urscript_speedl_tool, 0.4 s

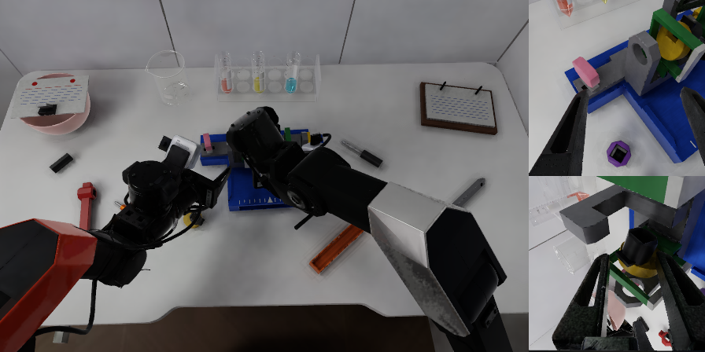R -16 587 366, -24 67 70, 4 73 -68, 33. L -99 590 329, 44 36 82, 88 0 -47, 67. Camera 696, 0 89 46, 100 0 0

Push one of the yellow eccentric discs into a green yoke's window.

speedl(in_tool([-0.001, 0.001, 0.003, 0.00, 0.00, 0.00]), a=5) # right
rq_move(174) # right
speedl(in_tool([0.000, 0.000, 0.000, 0.00, 0.00, 0.00]), a=5) # left
rq_move(76) # left
